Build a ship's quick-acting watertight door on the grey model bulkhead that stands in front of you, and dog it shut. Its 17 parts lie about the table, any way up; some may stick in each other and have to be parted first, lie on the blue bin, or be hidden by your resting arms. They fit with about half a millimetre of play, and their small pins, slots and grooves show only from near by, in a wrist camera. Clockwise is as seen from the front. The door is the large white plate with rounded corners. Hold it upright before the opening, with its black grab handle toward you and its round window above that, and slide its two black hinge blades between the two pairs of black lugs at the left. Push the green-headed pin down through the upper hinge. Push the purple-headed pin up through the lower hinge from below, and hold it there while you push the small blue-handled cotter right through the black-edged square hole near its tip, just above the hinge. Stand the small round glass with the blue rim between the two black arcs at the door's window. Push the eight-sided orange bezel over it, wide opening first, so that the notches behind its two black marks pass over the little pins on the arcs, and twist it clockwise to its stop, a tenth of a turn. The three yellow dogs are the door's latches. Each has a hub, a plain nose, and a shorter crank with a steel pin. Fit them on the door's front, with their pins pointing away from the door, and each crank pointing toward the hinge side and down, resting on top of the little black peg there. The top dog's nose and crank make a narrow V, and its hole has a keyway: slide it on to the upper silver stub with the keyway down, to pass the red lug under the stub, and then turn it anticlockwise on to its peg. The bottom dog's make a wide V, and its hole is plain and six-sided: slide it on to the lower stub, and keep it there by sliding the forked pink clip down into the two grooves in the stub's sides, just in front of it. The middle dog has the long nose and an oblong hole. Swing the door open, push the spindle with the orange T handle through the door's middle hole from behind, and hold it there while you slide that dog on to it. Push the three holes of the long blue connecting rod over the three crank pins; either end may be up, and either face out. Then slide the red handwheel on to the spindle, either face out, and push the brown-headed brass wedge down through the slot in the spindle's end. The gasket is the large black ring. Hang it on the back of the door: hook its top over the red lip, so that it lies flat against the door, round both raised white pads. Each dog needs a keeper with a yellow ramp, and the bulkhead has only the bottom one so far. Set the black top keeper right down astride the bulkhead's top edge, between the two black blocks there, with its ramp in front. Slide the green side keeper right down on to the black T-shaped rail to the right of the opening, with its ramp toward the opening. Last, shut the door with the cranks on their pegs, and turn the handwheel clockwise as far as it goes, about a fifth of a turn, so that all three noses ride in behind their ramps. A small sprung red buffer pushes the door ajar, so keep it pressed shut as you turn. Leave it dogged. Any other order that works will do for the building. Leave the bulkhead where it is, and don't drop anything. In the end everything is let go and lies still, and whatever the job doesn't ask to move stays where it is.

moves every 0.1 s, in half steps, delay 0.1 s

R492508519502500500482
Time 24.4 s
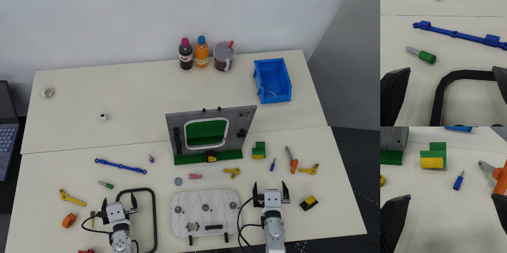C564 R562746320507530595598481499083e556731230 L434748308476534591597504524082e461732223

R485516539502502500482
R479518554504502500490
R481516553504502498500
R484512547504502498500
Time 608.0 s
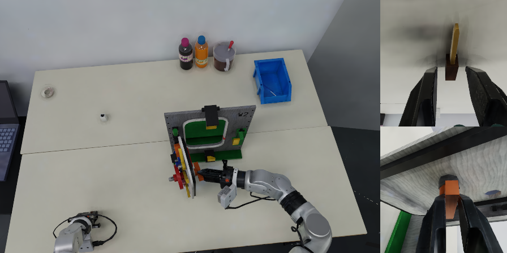C564 R501712317404521518487408538011e574695275 L411756295494585552401500489027e425691235

L500502498500500500473
L500502498500500500473
L500502500500500500487
L500502500500500500491
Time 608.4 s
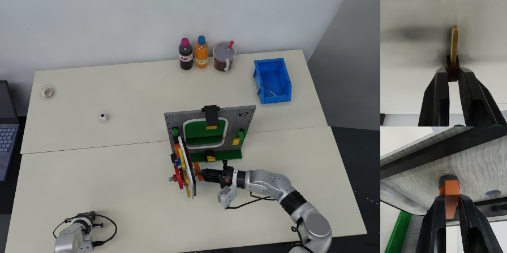C564 R501712317404521518487408538011e574695275 L411756295494585552401500489009e425691235

L500502500500500500491
L500500500500500498491
hold
hold
hold
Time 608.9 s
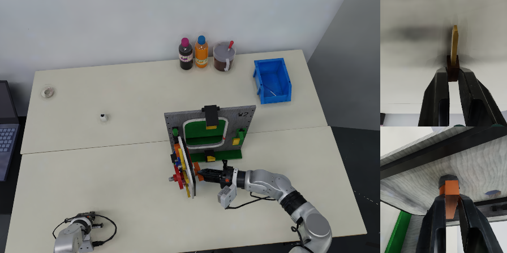C564 R501712317404521518487408538011e574695275 L411756295495585552401501489009e425691235

hold
L500482500
L500464500
L517442510507504495491
L534432521511506489491
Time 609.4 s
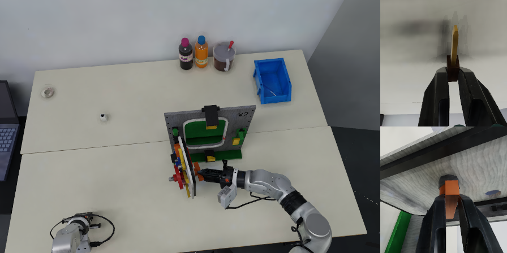C564 R501712317404521518487408538011e574695275 L410751294494585552401499489009e425687234

L559424531520514480491
L581418541529518472491
L591416542533520469492
L594414544535522465491
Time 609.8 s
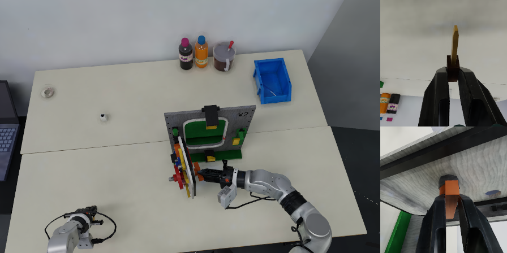C564 R501712317404521518487408538011e574695275 L418741298506580560401510497009e426681233

L593420540533522463491
L589422536533520463491
L582428531531520465492
L578430529531520465491
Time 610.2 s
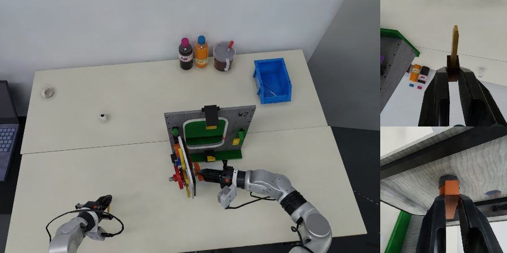C564 R501712317404521518487408538011e574695275 L434729304529565570405529513009e427675232

L572434528531520465492
L570434526531522465492
L564436526533522467492
L558440523533522469492
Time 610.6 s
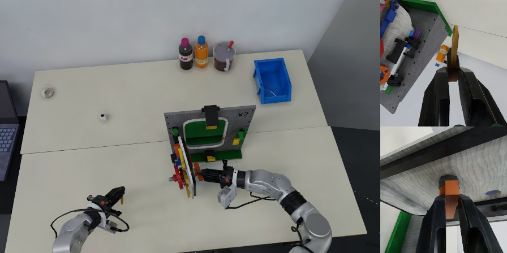C564 R501712317404521518487408538011e574695275 L448718309552541575417546533009e426679233

L552446521533520471492
L548450520533520473492
L544450520533522473492
L544454520534522475492
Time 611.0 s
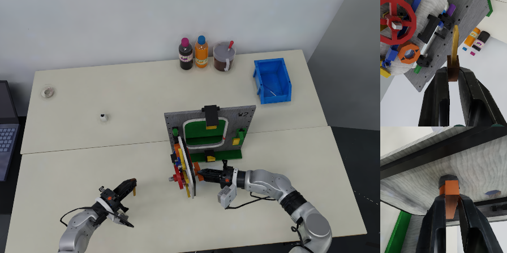C564 R501712317404521518487408538011e574695275 L456711312565518573430552549009e425687235

L545464516532522475492
L547468514532522475492
L549466514532520475492
L551466515534520475492
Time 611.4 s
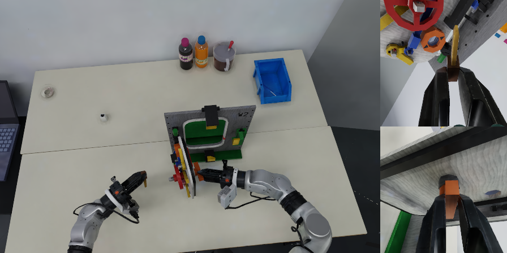C564 R501712317404521518487408538011e574695275 L465706316575493565447551567009e427698240

L551468513532520479492
L549472510526518482492
L542476506521514488492
L530480503517510489492
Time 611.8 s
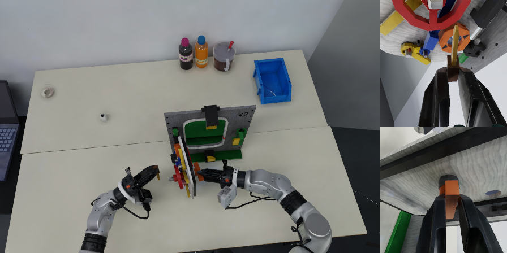C564 R501712317404521518487408538011e574695275 L475702319580472553462545581009e432707248

L524482500515508493492
L522482500513508493492
L522480500510508495492
L520480500510508495492
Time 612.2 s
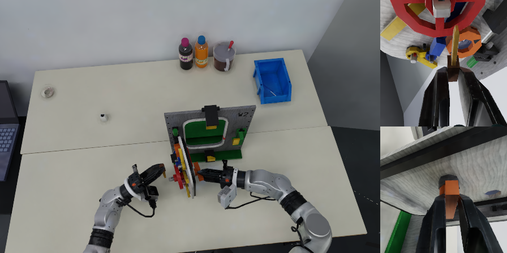C564 R501712317404521518487408538011e574695275 L478701319581466548467541585009e435709251

L520480500510506495492
L520480500511506493492
L518480500511506493492
L512482497508506495492
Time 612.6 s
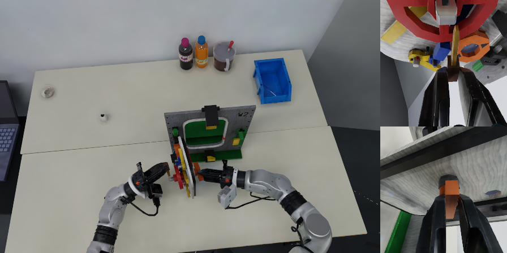C564 R501712317404521518487408538011e574695275 L481700320581463545470540587009e436710253

L508484497506504497492
L506484497
L504484496
L506484497
L506484497
L504488496
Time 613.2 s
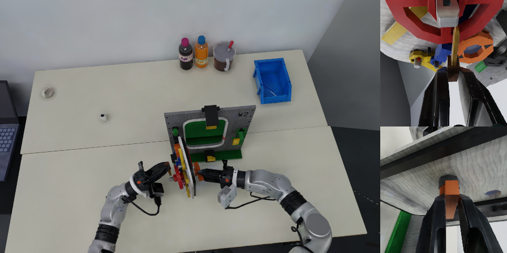C564 R501712317404521518487408538011e574695275 L482699320581462543471538588009e437710254

L504492498
L502494498
hold
hold
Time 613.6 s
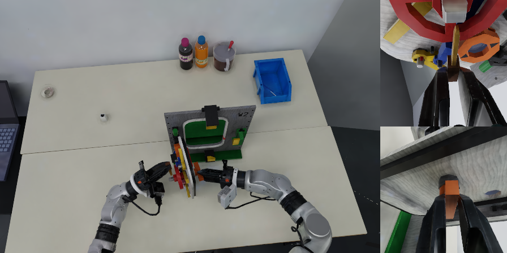C564 R501712317404521518487408538011e574695275 L482698319582461542472537589009e437710254

hold
hold
L498506498496500502492
L496510496494500503492
L499512492493500505492
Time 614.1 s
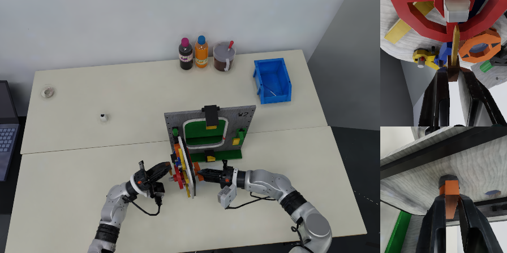C564 R501712317404521518487408538011e574695275 L482698319582461542472537589009e437710254

L501512494494502503492
L500508496
L500506500
hold
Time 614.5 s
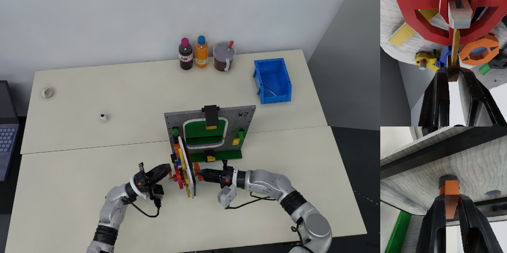C564 R501712317404521518487408538011e574695275 L482699318583464543472538588009e436710253

hold
hold
hold
hold
hold
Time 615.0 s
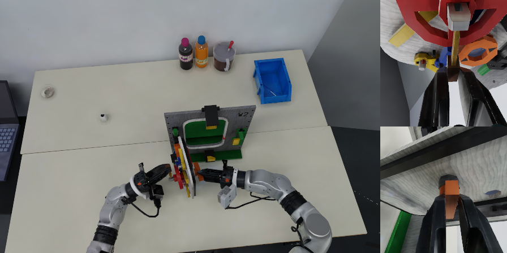C564 R501712317404521518487408538011e574695275 L482700318583464543472539588009e436710253

hold
L504502500
L510504501
L508510499
L506512497
L505514494
L502512496
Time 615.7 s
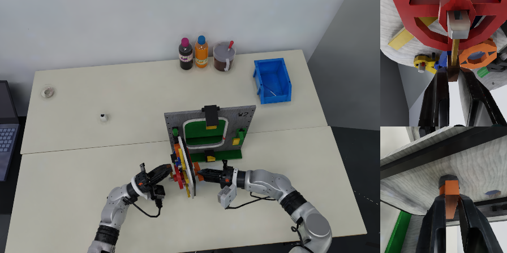C564 R501712317404521518487408538011e574695275 L483700318582463543472540587009e437710253

L502508498
L502506498
L502506498
L502506498
L502504498
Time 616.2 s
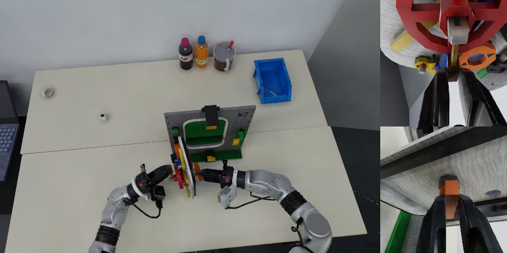C564 R501712317404521518487408538011e574695275 L483701318583463543472540588009e437711253

L502504500
hold
hold
hold
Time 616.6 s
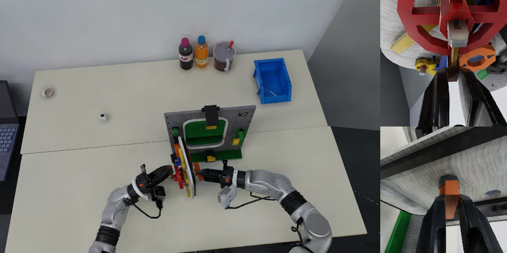C564 R501712317404521518487408538011e574695275 L483702318583464543472539588009e437711253

L500508496
L501514494
L503518492
L503514494
L503516494
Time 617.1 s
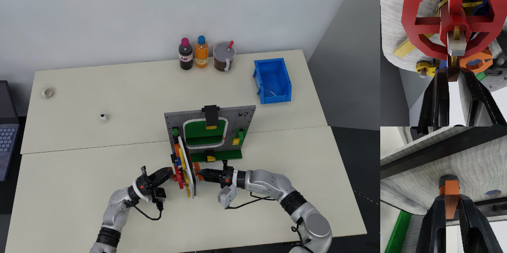C564 R501712317404521518487408538011e574695275 L483704317583464543472539587009e437712252

L503518494
L503516494
L502514496
L502514496
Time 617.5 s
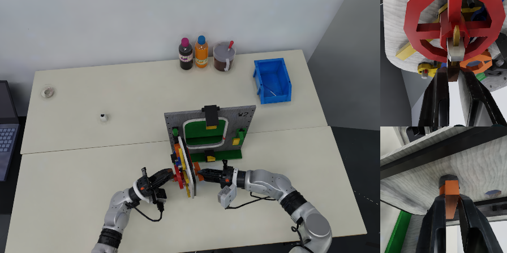C564 R501712317404521518487408538011e574695275 L484705316582462543471538588009e438713251

L502514496
L502512496
L502512496
L502512496
L502512496
L502512498
L502510498
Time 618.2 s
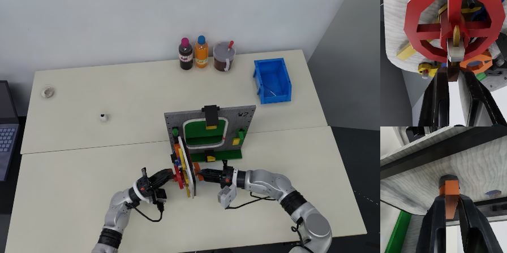C564 R501712317404521518487408538011e574695275 L484705316582462543471538588009e438713251

L502510498
L502508498
L502508498
L500508498
L502508498
L502508498
L502508498
L502508498
L502508498
L500504500498500500516
L500500500500500500516
L498496500500500498512
L493476505508496495500
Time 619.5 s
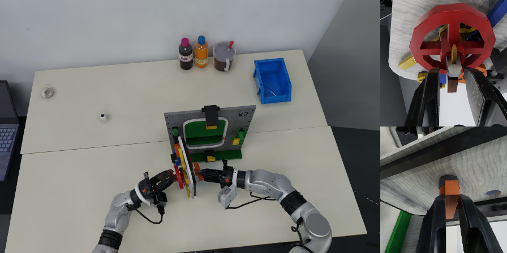C564 R501712317404521518487408538011e574695275 L485709315584466543472541587023e438714251

L482480500508496495500
L472484496508496495500
L468486495508496495500
L474480500510496495500
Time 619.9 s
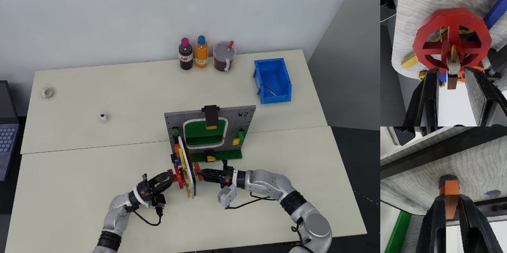C564 R501712317404521518487408538011e574695275 L483710314584467543472541587024e437714250

L478478502510496495500
L478478502508496495500
L476480500508494495500
L476480500508494495500
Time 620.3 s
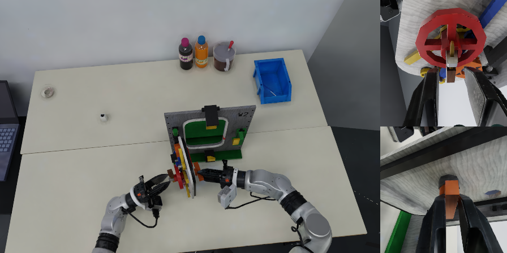C564 R501712317404521518487408538011e574695275 L480711313584466542473541587024e437714249

L476478500508496495500
L478478502508496495500
L482478504508496495500
L485478507508496495500
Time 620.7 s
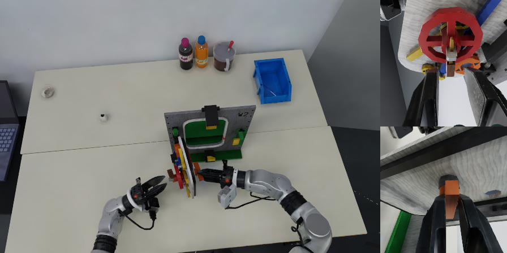C564 R501712317404521518487408538011e574695275 L478712311584466542473541587024e436713247

L487476507508494495500
L491474507508494495500
L491472507508496495500
L491472507508496495500
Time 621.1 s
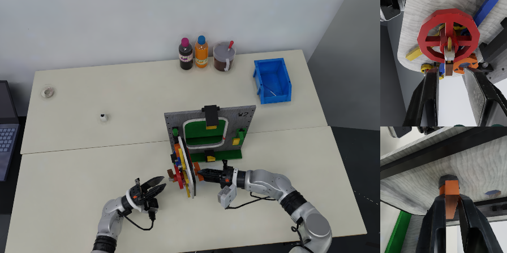C564 R501712317404521518487408538011e574695275 L477712312584466543472541587024e436713247

L493478505507498495500
L496486504504498496500
L498492502
hold
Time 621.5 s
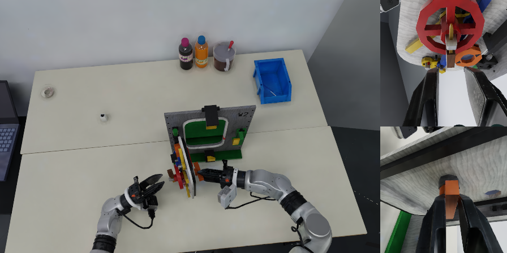C564 R501712317404521518487408538011e574695275 L477709312582463543472539588024e436713248

hold
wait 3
L500506504486502495540
L497512506471506489540
L500512504459510486540
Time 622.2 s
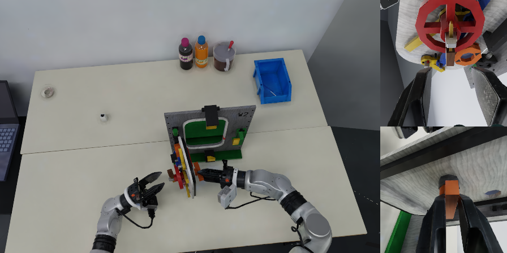C564 R501712317404521518487408538011e574695275 L476709313582463544473542586048e436713248

L502508500457512486524
L506504497455512484512
L508504497455512484500
L508504497455512484500
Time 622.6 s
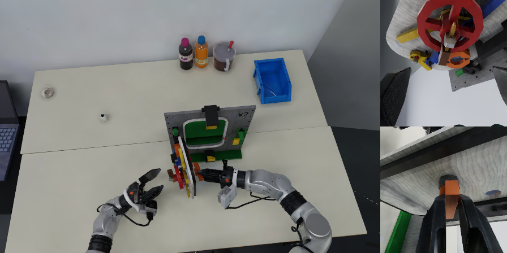C564 R501712317404521518487408538011e574695275 L476710313581468549483567573081e434710247

L506506497455512484500
L506504497455514484500
L506504497455514484500
L504506496455512484500
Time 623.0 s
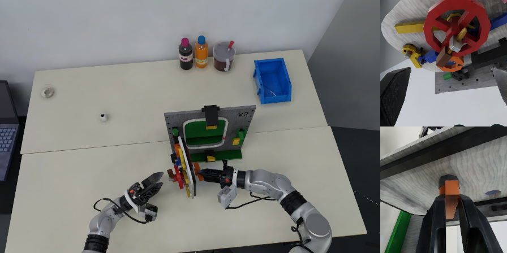C564 R501712317404521518487408538011e574695275 L477710313582472551493582557081e432708247

L502508498455510484500
L502506498455510484500
L502504498455512484500
L502504496455512484500
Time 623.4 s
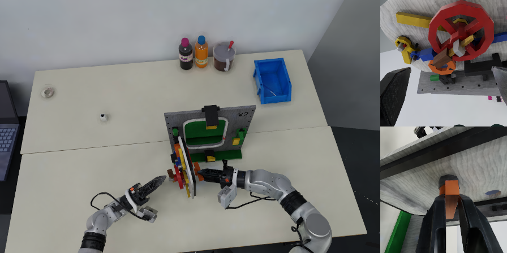C564 R501712317404521518487408538011e574695275 L477710313583478552504594534081e432705249

L502506496455512484500
L500506496455510486500
L500506496455510486500
L500504496455512484500
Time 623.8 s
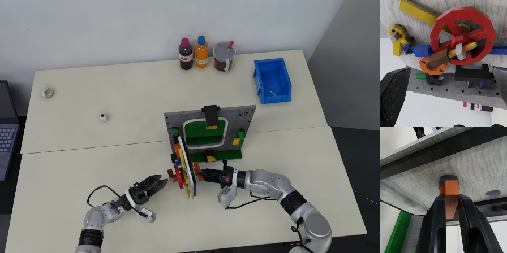C564 R501712317404521518487408538011e574695275 L478711313584484552513599509081e432703251

L500504496455512482500
L500504496455510484500
L500504496455510484500
L500504496459510484500
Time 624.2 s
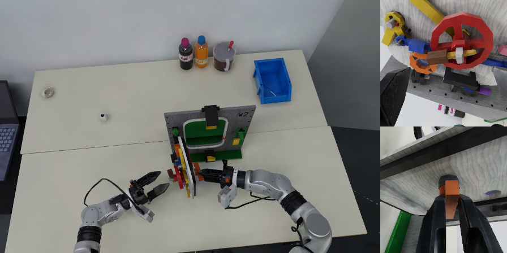C564 R501712317404521518487408538011e574695275 L478711313586490550521596483081e432702253

L498502498461508485500
L500504498459508484500
L500504498457510484500
L498506498455510484500
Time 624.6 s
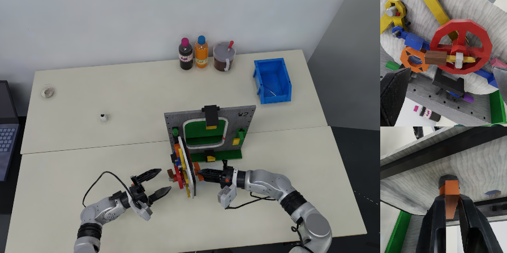C564 R501712317404521518487408538011e574695275 L479711312589495545527586457081e433700255

L496504500455508484500
L496504500455508484500
L498504500455508484500
L498506500455508484500
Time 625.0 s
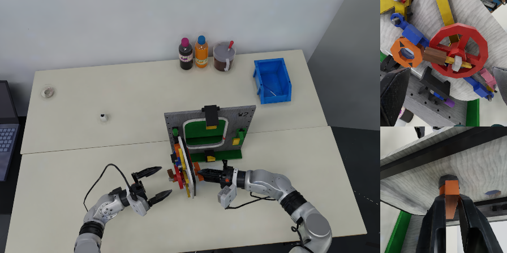C564 R501712317404521518487408538011e574695275 L479711312591498541530572437081e433698257

L498504500457508484500e497502494
L500504500457510484500
L500500500457508484500
L500498502457508484500
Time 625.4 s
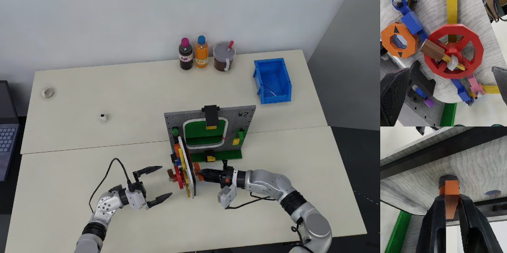C564 R501712317404521518487408538011e574695275 L479712312593500537532550419081e433698256

L502500500457510484500
L500502500457510484500
L500502500457510486500
L500502500457510486500
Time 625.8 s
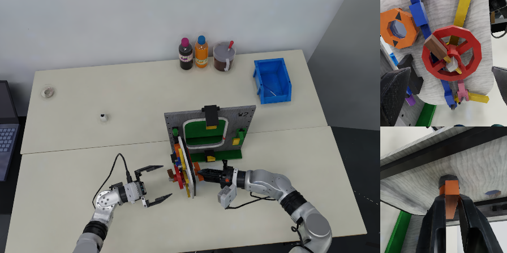C564 R501712317404521518487408538011e574695275 L480712312595500530530521407081e433696257

L500502500457510486500
L500504498473506490500
L500504498486502495500
L500502500
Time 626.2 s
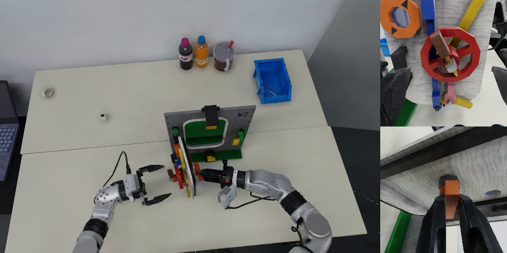C564 R501712317404521518487408538011e574695275 L480712312596499527527503404081e433696257

hold
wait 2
L510502503
L522502506502502502500
L530502507
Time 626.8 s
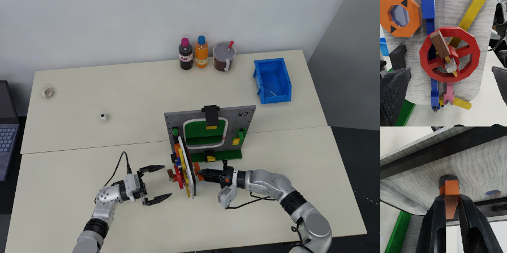C564 R501712317404521518487408538011e574695275 L481712312596498527527501404081e433696258

L530504505
L524504502
L516504499
L514502499
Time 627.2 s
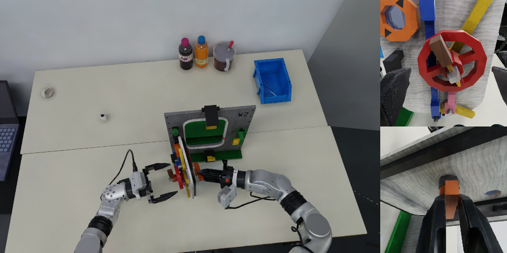C564 R501712317404521518487408538011e574695275 L485712314596498527527501404081e434696259

L516502501
L520502502
L522500504
L516500501
